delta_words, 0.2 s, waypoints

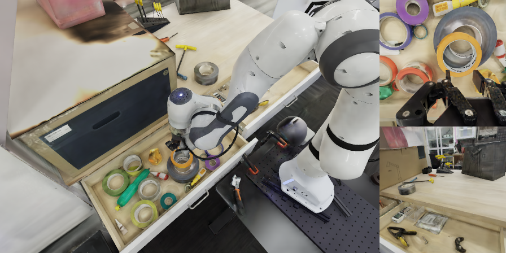R -40 807 413, -3 100 1, -78 -1 -63, 44. Camera 800, 0 84 54, 100 0 0

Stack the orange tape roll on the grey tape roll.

R left 21 down 15 near 23 ccw 1 tipright 2 open 1
